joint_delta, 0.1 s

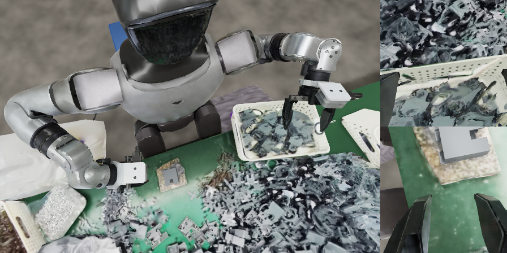R joints 15 -64 1 -44 18 40 52, 138 -141 61, 11 55 -83, 96 -27 -5, 34. L joints 17 40 69 -48 -15 75 -80, 169 271 175, 74 -33 -58, -38 -93 4, 81. Camera 211 -34 668, -26 9 -96, 32 95 0

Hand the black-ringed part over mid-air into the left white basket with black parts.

R619507382552502398521499
